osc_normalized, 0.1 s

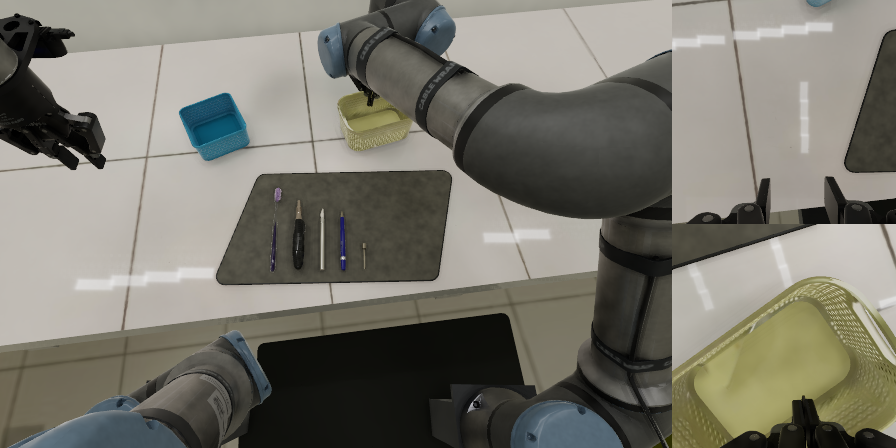R 721 -76 103, 1 6 -100, 27 96 6, 5. L 389 398 308, 0 0 -100, 2 -100 0, 40. Camera 74 -1 748, 43 1 -90, 1 -100 -1

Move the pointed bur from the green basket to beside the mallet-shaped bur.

[0.000, 0.000, 0.000, 0.000, 0.000, 0.000, 1.00, 0.000, 0.000, 0.000, 0.000, 0.000, 0.000, 0.08]
